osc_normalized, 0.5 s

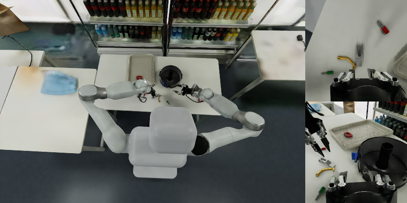R 495 -148 100, 41 71 -57, 87 -50 1, 56. L 457 18 65, 21 -35 -91, 85 53 0, 32. Camera -42 17 1303, 32 2 -95, 3 -100 -1

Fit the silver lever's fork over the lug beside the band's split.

[0.000, 0.000, 0.000, 0.000, 0.000, 0.000, -0.25, -0.050, 0.035, 0.002, 0.058, 0.049, -0.036, 0.28]
